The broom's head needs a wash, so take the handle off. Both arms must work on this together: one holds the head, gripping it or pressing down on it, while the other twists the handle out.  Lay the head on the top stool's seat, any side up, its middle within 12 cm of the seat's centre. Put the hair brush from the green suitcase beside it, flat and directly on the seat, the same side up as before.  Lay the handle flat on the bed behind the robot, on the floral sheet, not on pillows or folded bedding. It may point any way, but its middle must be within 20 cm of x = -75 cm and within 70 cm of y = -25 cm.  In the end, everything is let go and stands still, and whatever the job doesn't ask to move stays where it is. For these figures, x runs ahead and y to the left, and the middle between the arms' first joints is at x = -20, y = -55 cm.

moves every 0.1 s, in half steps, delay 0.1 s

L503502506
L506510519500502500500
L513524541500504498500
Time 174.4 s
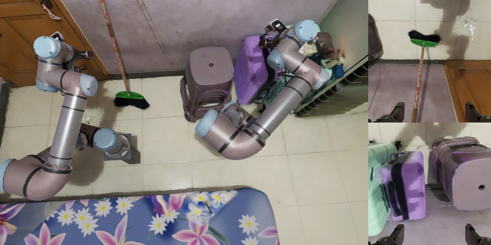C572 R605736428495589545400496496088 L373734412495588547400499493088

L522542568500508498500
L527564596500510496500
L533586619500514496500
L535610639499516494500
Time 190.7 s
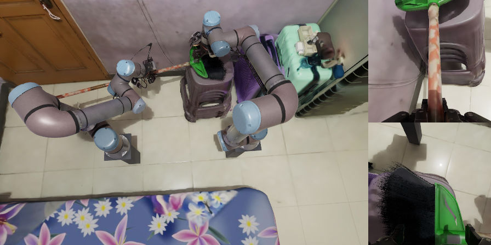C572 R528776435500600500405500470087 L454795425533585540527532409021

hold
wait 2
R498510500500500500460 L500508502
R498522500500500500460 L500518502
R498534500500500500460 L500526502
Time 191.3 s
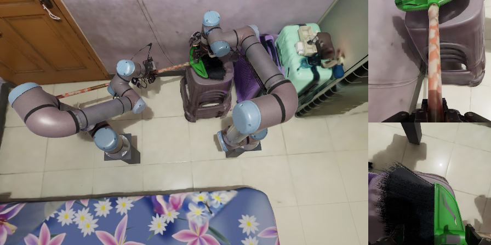C572 R528776435500600500405500469087 L454795425534585540528532409021

R500546498 L500534500
R500544498500500500460 L500532498
R500546498500500500460 L500534498
R500548498500500500460 L500534498
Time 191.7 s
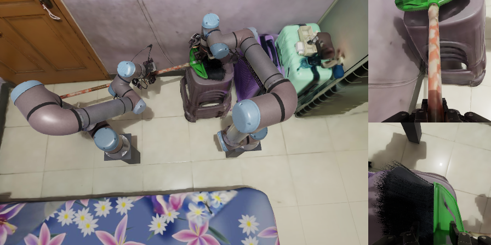C572 R527781435500600500405500469047 L454799425534585540528532409021

R500550498498500498460 L500536500
R500552498498500498466 L500538500
R500548496498500498480 L500536500
R500546496500500500492 L500534498
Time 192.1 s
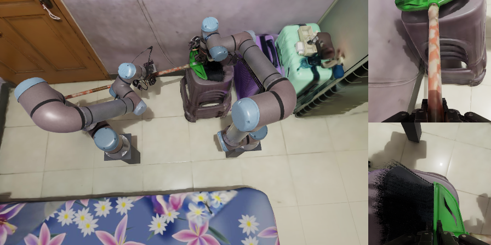C572 R527787435500600500405500469007 L454803425534585540528532409021

R500544496500500500493 L500534498
R500544498 L500532498
R500542498 L500530498
R500540498 L500528500
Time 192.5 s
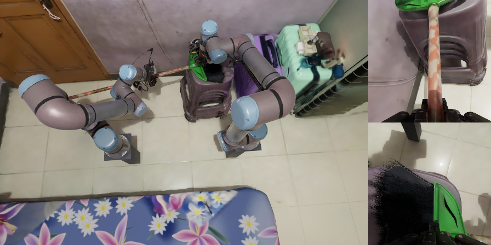C572 R527792435500600500405500469000 L454806425534585540528532409021

R500536498 L500526500
R500530498 L500522500
R500528496 L498518498
R500526496 L498514498
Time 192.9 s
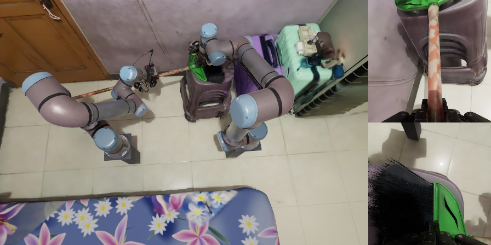C572 R527795435500600500405500469000 L454809425534585541528532409021

R500524496 L498510498
R500522498 L498506498
R500520498 L498504498
R500518498 L498504498
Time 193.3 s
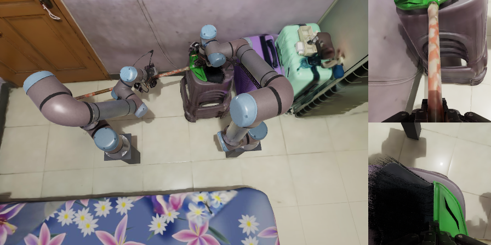C572 R527798435500600500405500469000 L454810425534585541528532409021

R500518498 L498504498
R500516496 L498504498
R500516496 L500504498
R500514496
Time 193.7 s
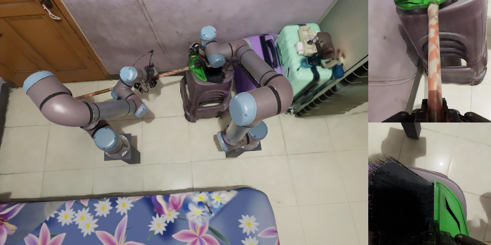C572 R527800435500600500405500469000 L454810425534585541528532409021

R500512496
R502512498
R502512498
R502512498
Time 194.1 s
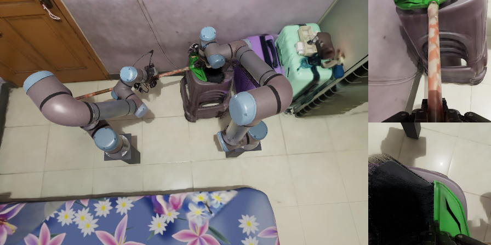C572 R527801435500600500405500469000 L454810425534585540528532409021

R502512498
R502512498
R502510498
R500510498
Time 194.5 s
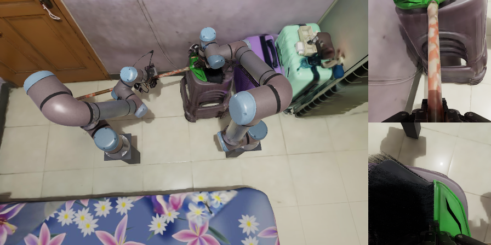C572 R527802435500600500405500469000 L454810425533585540527532409021

R500510498
R502510496
R502510496
R502510496
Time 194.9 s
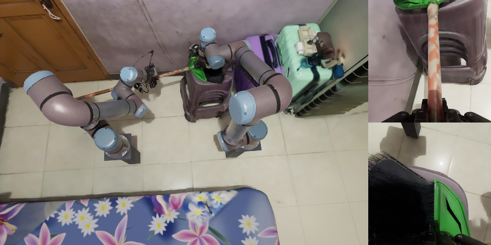C572 R526802436500600501405500469000 L454810425533585540527532409021

R502508496
R502508496
R503508494
R503508494
R503508494
R503508494
R503508494
R501508494
R501508494
R502508496
R504508496
R503508494 L500506498485500494490
R503508494 L502512496470500485490
R503508494 L503518494457500478490
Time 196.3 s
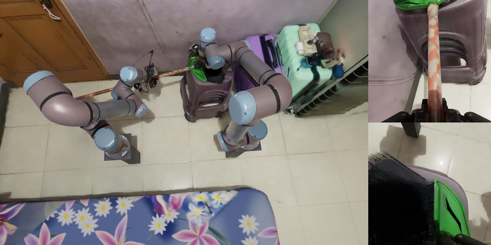C572 R526802436500600501405500469000 L454810425535586538528529409021

R503508494 L503524492447500476490
R503508494 L505524489443500472490
R504508496 L505524489440500470490
R504508496 L505524489440500470490
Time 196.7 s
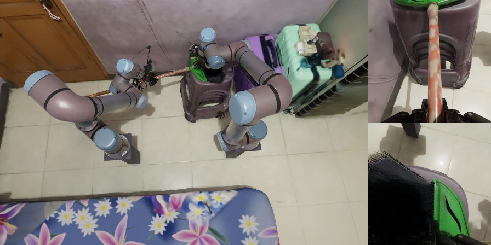C572 R526802436500600501405500469000 L455813424544588519530506405021

R504508496 L505524489438500470490
R504508496 L505514489439502472490
R504506496 L503506490437502477490
R504506496 L503498490435502479490
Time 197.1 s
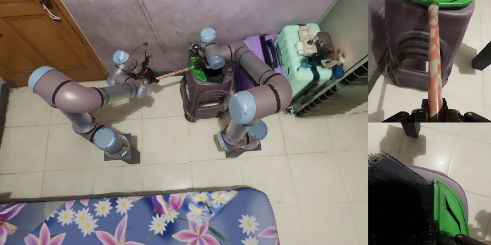C572 R526803436500600501405500469000 L455815423554584497528479407021

R504506496 L503492490434502481490
R504506496 L501488490434502483490
R504506496 L501486490434502483490
R504506496 L501484490434502485490
